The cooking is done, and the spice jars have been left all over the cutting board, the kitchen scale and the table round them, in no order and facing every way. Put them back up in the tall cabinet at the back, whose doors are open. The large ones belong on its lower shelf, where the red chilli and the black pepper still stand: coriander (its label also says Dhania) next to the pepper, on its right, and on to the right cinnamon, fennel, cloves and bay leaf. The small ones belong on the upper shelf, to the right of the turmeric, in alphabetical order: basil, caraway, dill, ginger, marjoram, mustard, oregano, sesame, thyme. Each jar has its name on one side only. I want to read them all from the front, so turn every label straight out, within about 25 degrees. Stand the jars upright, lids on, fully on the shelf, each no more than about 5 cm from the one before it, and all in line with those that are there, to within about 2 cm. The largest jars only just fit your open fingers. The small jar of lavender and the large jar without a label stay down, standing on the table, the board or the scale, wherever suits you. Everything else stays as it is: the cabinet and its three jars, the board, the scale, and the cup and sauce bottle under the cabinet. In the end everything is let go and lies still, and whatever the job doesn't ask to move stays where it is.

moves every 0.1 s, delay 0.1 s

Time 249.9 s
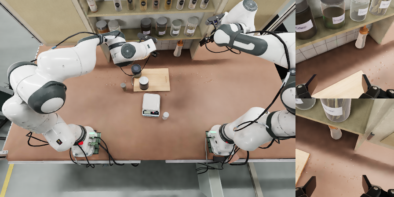C569 R606681423488594532593500536084e638594289 L509685408534573559588498452077e402602301

L506549401476513518495
L507548403476514518500
L508548404477514518500
L511547405478514518500
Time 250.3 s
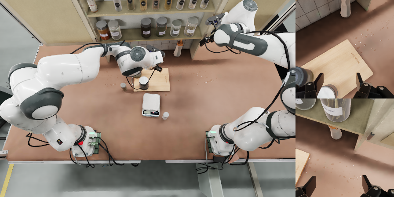C569 R606681423488594532593500536084e638594289 L515696382527589538582500442065e403601297

L516548406478514518500
L521549407479513517500
L525550408479513517500
L526551409480513516500
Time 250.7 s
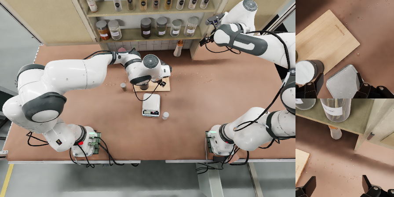C569 R606681423488594532593500536084e638594289 L519707357515597520575502434065e408602296

L526550408481513515500
L526549409485512512500
L525548408488510509500
L521543414491506507500
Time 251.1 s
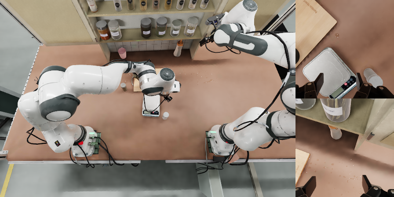C569 R606681423488594532593500536084e638594289 L529720334505600507567502426065e418609298

L516538421493504505500
L509529440495502504500
L504521457496502503500
L498514474497502503500
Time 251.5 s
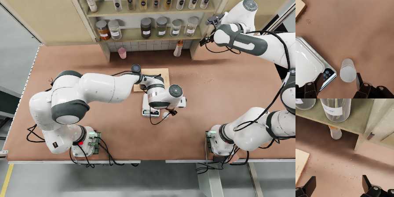C569 R606681423488594532593500536084e638594289 L535729313502600502565500424065e425613297

L495509484498502503500
L493507488498502503500
L493507488498502503500
L492508487498502503500
